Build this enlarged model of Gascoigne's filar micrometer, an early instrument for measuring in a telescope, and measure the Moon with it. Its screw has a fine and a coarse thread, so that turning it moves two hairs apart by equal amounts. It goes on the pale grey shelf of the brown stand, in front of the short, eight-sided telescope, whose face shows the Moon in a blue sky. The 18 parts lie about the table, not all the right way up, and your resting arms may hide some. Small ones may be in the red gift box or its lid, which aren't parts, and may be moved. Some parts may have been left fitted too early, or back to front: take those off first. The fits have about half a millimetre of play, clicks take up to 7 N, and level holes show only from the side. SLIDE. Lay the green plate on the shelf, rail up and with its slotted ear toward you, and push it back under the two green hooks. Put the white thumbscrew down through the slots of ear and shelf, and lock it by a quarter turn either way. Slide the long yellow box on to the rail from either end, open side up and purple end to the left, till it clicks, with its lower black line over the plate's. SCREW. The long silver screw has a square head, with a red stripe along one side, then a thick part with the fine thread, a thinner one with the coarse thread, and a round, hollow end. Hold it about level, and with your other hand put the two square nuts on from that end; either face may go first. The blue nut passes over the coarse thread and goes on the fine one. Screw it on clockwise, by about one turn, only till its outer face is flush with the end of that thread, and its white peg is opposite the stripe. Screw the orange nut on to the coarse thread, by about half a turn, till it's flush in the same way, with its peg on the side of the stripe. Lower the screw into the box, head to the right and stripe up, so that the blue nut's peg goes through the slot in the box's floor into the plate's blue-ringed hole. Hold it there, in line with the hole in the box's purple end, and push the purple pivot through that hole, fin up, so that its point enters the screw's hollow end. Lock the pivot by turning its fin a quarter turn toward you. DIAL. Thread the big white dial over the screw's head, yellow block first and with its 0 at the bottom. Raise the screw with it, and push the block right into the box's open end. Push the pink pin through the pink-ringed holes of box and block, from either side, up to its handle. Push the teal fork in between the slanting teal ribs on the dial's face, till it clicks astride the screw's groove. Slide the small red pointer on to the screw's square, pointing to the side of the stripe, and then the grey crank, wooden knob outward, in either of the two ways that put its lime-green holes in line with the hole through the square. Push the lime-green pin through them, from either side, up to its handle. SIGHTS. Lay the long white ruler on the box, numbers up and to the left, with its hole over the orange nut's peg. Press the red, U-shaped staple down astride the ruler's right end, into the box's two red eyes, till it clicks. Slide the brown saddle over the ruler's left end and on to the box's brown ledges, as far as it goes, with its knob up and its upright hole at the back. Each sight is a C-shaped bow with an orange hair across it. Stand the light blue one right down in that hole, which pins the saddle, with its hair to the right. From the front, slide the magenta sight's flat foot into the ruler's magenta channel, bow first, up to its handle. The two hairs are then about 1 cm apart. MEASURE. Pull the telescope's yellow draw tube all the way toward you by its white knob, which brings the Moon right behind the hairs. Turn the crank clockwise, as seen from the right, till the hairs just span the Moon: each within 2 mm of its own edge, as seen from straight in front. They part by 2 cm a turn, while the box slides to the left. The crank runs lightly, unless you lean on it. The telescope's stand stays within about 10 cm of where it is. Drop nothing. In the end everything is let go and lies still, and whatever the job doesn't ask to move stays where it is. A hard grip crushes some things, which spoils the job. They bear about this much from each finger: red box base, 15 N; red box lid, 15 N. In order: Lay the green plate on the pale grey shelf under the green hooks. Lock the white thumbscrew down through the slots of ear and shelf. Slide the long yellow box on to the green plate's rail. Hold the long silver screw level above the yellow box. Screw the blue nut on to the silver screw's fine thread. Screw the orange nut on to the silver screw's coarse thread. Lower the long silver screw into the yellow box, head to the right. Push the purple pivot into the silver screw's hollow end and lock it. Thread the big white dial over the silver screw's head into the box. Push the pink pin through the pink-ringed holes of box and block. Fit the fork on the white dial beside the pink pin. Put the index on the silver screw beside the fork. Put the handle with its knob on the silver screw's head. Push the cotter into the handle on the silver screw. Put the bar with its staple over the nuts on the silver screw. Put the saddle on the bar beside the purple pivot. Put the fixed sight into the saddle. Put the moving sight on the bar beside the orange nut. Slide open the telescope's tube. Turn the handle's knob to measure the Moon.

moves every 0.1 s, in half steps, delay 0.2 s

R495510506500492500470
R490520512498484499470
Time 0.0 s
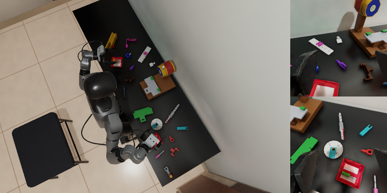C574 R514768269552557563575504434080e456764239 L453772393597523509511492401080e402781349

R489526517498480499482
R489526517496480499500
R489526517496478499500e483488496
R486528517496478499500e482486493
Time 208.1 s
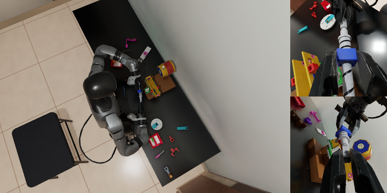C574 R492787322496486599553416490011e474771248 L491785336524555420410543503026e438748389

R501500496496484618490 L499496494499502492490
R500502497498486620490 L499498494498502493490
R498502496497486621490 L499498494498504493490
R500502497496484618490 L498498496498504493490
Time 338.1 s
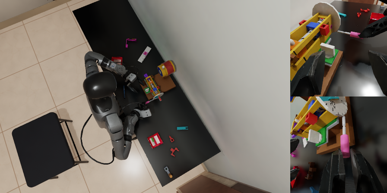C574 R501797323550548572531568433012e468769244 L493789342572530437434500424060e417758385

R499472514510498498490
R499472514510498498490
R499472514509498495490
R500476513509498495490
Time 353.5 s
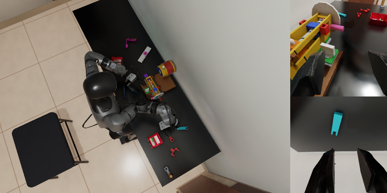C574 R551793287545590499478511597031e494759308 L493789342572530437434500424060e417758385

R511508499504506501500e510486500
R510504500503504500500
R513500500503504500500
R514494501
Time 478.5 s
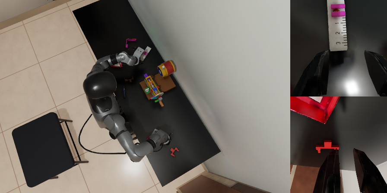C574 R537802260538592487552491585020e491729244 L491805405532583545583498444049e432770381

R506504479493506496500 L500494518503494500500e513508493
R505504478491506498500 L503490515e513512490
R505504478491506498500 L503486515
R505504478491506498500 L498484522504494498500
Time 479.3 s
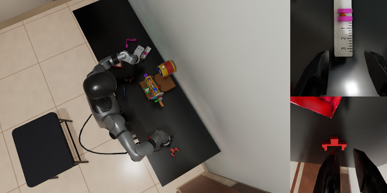C574 R538803256537590479558495581020e492731245 L491806408529583547585500448049e434772379

R505504481491504498500 Le509512489
R505504481493504496500
R505502478493504496500 L497498503
R506502479491504498500
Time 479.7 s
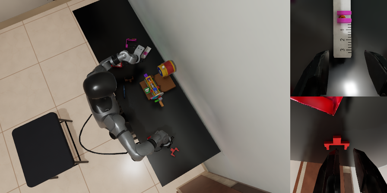C574 R539803254537590476560497580020e492732245 L491805408530583547585499448049e435773378

R506502479491504498500
R505502481491504498500
R505500484494502498500
R504500488 Le506508492
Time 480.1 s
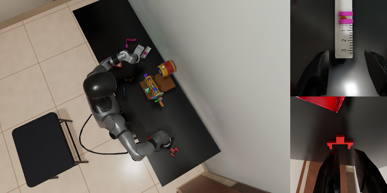C574 R539804252536589473563498578020e493732245 L491805409529583547586500448049e435773378

R503500490 Le505506494
R501500493
R501500493 L499498502
R502500494 L501500498
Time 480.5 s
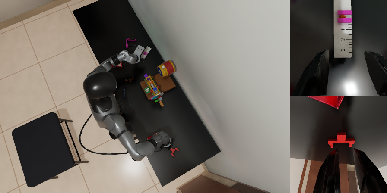C574 R540804251536589472564498577020e493732245 L491805409529583548586500448049e436774377

R501500496
hold
hold
hold
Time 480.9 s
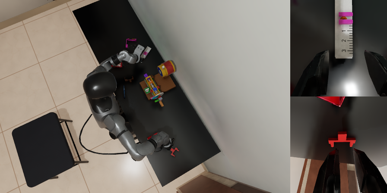C574 R540804251537588471563499578020e493733245 L491805409529583548586499448049e436774377

hold
R503506497500500500509 L502510504
R504514495500500500509 L505520509
R507518495500500500506 L506526512
R507516495 L506526512
R507514495 L504524511
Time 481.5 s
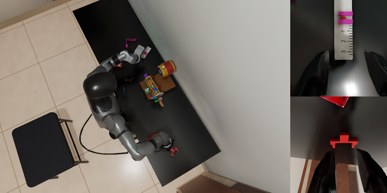C574 R540806250536588470564500577028e493734246 L492807409530583547585499448049e436774377

R505514494 L504522511
R504510498 L502516507
R504508498 L502512507
R504510498 L505512507
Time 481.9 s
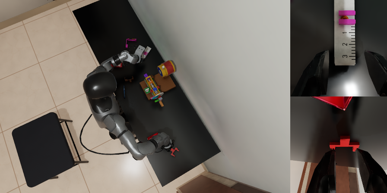C574 R541808249536588470564500577028e494735246 L492811411529583547585499448049e437774377

R505512497 L504514508
R505512497 L504514508
R505510497 L502512507
R503508497 L502510507
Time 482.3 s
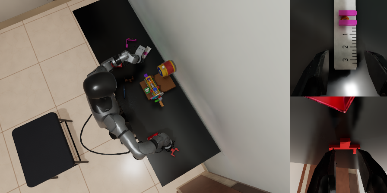C574 R541810249536588470564500577028e495736247 L493813412529583547585499448049e437773377

R503508497 L503508505
R504508498 L503508505
R504506498 L503506505
R503506497 L502504504
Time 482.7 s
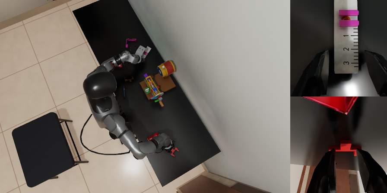C574 R542811248536588470564500577028e495738247 L493814413529583547585499448049e438773377

R503508497
R504510498
R505508497
R507508495
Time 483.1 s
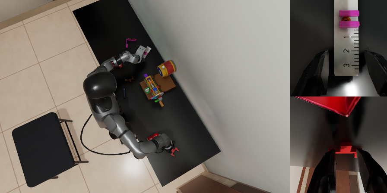C574 R542813248536588470564500577028e496739247 L494815413529583547586500448049e438773377

R504508495
R504510495
R503506497
R501504498
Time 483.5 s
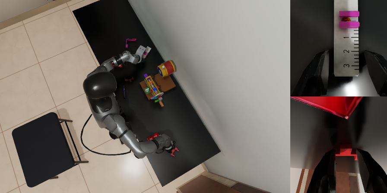C574 R543814247536588470564500577028e496740248 L494815413529583548586500448049e439773377

hold
hold
hold
R501500498500500500471 L500500500500500500460
R501500498500500500471 L498500499500500500460
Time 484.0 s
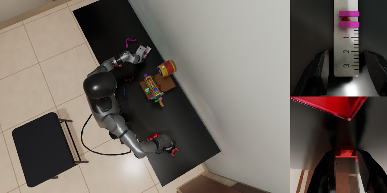C574 R543815247536588470564500577028e496740248 L494815413529583548586500448049e439773377

R500500500500500500484 L500500500500500500465
R500500503500500500486 L500500500500500500467
R500500503500500500486 L500500500500500500467
R500500503500500500486 L500500500500500500467
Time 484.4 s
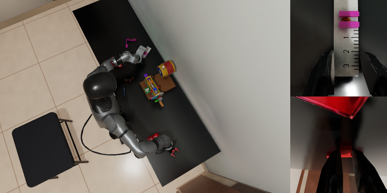C574 R543815247536588470564500577015e496740248 L494815413529583548586500448035e439773377

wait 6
R500488500 L498488499
R500476500 L498478499
R500466497 L500468500
R502460491 L500464503
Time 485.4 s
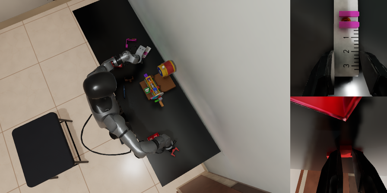C574 R543814248536589471563500578015e496740248 L494814413529583548586500448035e439773377

R501460496 L502462501
R501470496 L503468500
R501470498 L501472498
R500468500 L500472500
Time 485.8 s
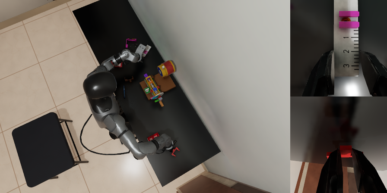C574 R543808248537588471562500578015e495735247 L493809413529583548585501448035e439772378

R500462500 L500470500498502499490
R499462502503504500490 L501468498
R499462502 L501470498500504497490
R499462502504504501490 L500470497
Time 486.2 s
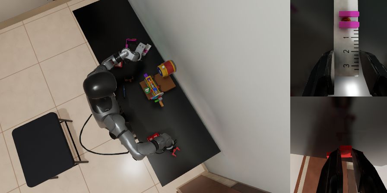C574 R543803248537588470562500578015e494733246 L493805413528583548585501448035e439771379

R500474500 L500478500
R499474502 L500482497498504499490
R499470504503502503490 L501484496500506500490
R499462504 L499482494500508500490
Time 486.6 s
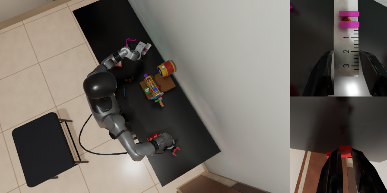C574 R543798249536589471563500578015e492729245 L493801413530583547584500446035e439770380

R498462506506504502490 L501482493500508497490
R498462506506504502490 L499482494500508497490e504504495
R498462509506504502490 L498484493500508497490e505506494
R498464509506502502490 L495486493500508500490
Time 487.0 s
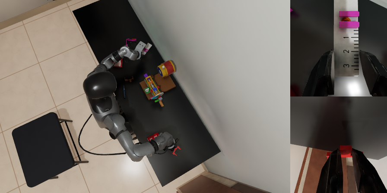C574 R543793249535590472563500578015e491727245 L493799412532583546582501443035e439770380

R498470506 L494484501
R498470506 L497492495500506500490
R499466507504504501490 L499492492498510499490
R498462509506504502490 L498490490498512499490
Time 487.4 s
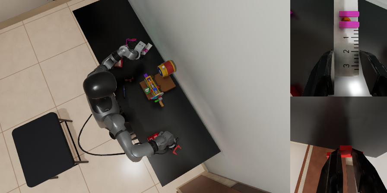C574 R542788251533591474563499578015e489725244 L493797411533583545580501440035e439770380

R498462509506504502490 L496494489498512499490
R498460506506504502490 L496494486498512499490
R499460507506504502490 L496494489500512500490
R498460509506504502490 L497492487500512500490
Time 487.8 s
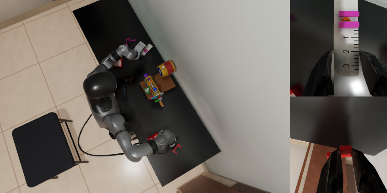C574 R542782253531592475563499577015e488724244 L493796409536583543576501435035e438770380

R498464509506504502490 L496494489498512499490
R497464510507504501490 L496496486498514499490
R497464513509504502490 L494494488498514499490
R497464513510504503490 L497492485498514499490
